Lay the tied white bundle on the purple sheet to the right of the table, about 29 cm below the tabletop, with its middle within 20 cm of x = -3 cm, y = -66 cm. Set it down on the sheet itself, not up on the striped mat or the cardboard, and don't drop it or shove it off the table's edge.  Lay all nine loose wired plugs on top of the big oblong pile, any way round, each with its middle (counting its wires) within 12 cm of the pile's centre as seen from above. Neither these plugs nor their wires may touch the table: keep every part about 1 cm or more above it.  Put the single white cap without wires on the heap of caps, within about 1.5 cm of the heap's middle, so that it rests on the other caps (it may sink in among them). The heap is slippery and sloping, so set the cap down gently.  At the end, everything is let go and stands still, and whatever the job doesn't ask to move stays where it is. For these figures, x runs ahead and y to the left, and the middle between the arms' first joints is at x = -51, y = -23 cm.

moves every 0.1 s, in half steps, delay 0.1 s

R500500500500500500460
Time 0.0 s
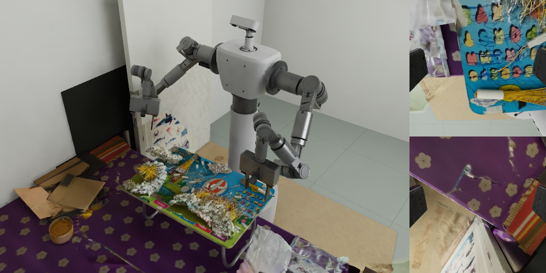C535 R413796698485597482401486507094e423781757 L559778542499600502424498565094e604757555

R504500499500498500460
R504500499500498500468
R503500500500498500486e493494507
R501500501500500500494e491494508
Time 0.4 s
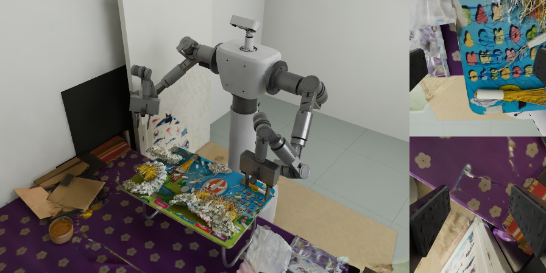C535 R413796699485597482401486507049e423781757 L559778542499600502424498565094e604757555

hold
hold
R504498486499504499500e499498487
R515494451496514493500e510498451
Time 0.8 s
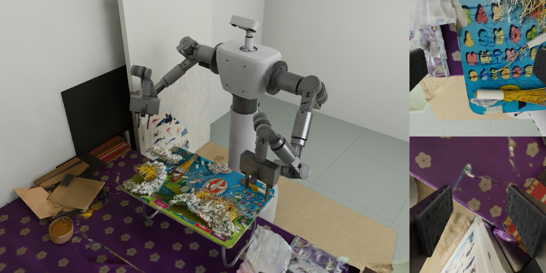C535 R413796698485597482401486508046e423781755 L559778542499600502424498565094e604757555

R532488407494524487500e523498403
R552480370492532483500e538490363
R573468345494538481500e555476337
R596454335497540484500e570458324
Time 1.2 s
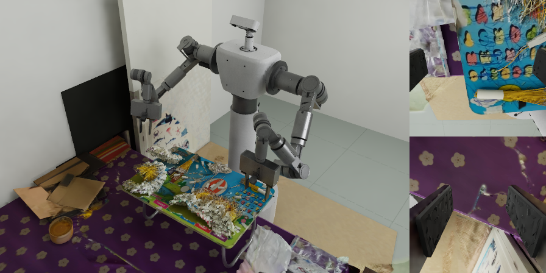C535 R421793677491598480404497529046e429779735 L559778542499600502424498565094e604757555

R613442339501538489500e584442324
R622434358505534493500e595430339
R622432382504532499500e598426363
R611436408503528503500e590432394
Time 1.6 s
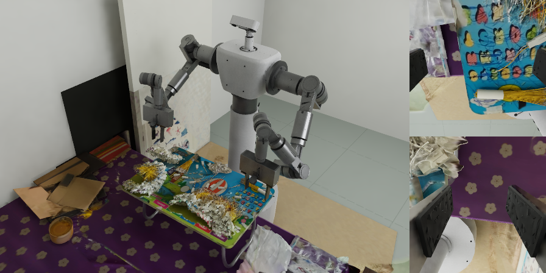C535 R444782646493598484417503555046e446768702 L559778542499600502424498565094e604757555

R588448437503520506500e573444426
R554470465503510506500e543466458
R521488487e516486485
R503498497
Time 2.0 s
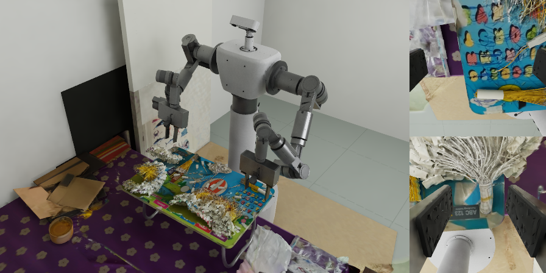C535 R460773634489598487424500565046e459758687 L559778542499600502424498565094e604757555

hold
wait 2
R493544504499504499500e504534523
R489628518499510499500e518594567
R494648529501510499500e524606581
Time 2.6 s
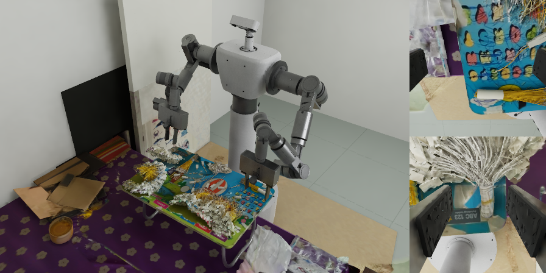C535 R459780635489598486426501567046e460762690 L559778542499600502424498565094e604757555

R500580521e515554546
R498518504
hold
hold
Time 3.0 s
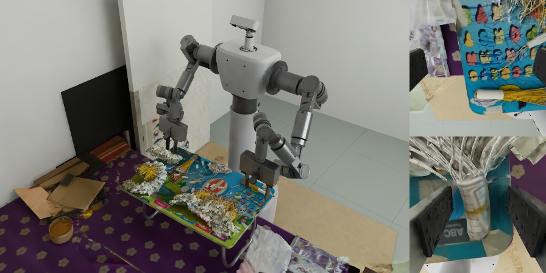C535 R458795638489599488428500569046e463774699 L559778542499600502424498565094e604757555

hold
R500500500499500501460
R500500500499500501460
R500500500500500500473
R500500500500500500488
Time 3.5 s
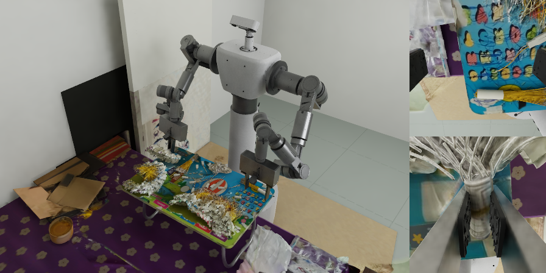C535 R458795638488598487428500569013e463774699 L559778542499600502424498565094e604757555

R500500500500500500488
R500500500500500500489
R503488503
R504476504
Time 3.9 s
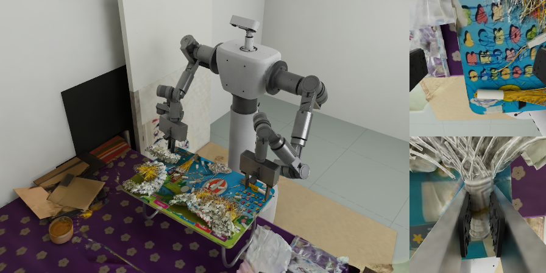C535 R458795638488599488428500569012e463773699 L559778542499600502424498565094e604757555

R506472503
R504470502
R503478503
R501490501
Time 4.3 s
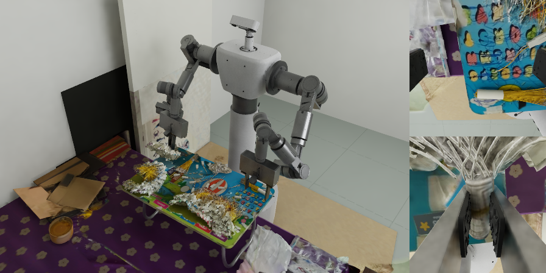C535 R459790639488599488428500569013e462771697 L559778542499600502424498565094e604757555

Re489496499
Re489496499
hold
hold
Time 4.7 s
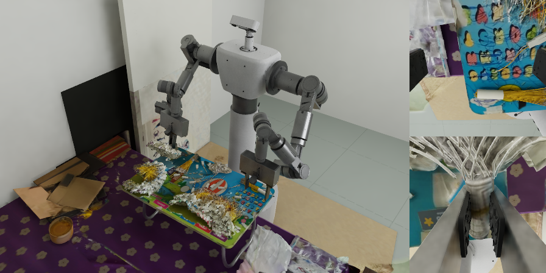C535 R460789639489599488428500569012e461770696 L559778542499600502424498565094e604757555

R481502512e484504509
R434504543500496497490e444514537
R382506585497492497490e401524573
R352502620494492500490e377528603
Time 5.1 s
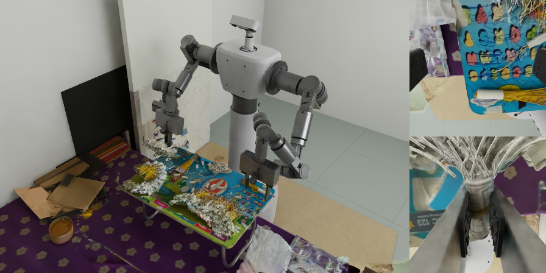C535 R450789645490599486426501567012e453772702 L559778542499600502424498565094e604757555

R354496637496490504490e378520618
R379490628498490507490e399510610
R423492588498494507490e438504575
R468496537e476502533
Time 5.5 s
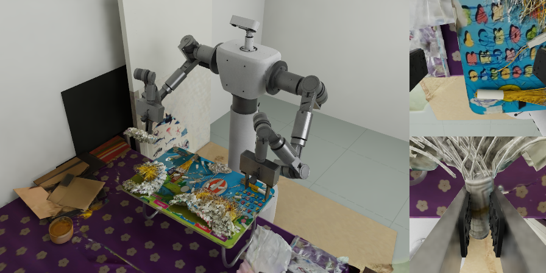C535 R424788671488598483422501562012e432775722 L559778542499600502424498565094e604757555

R495500507
hold
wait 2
R499506499e500502503
R492524494e505512514
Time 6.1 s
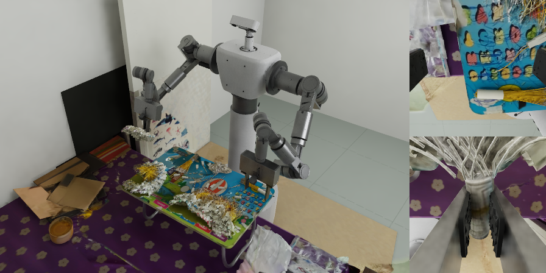C535 R422788673487598483421500562012e430776726 L559778542499600502424498565094e604757555

R485550489500500497490e511526530
R479574489499500496490e517536546
R475596493499500496490e522544561
R472614499e527548572
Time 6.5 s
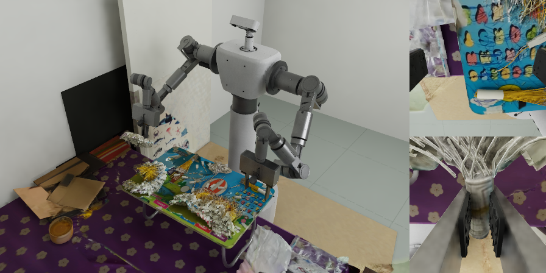C535 R418799670489598481421503561012e433781733 L559778542499600502424498565094e604757555

R468628507499500499490e533548581
R469640520e537546588
R473646533e538540590
R475642544e538534587
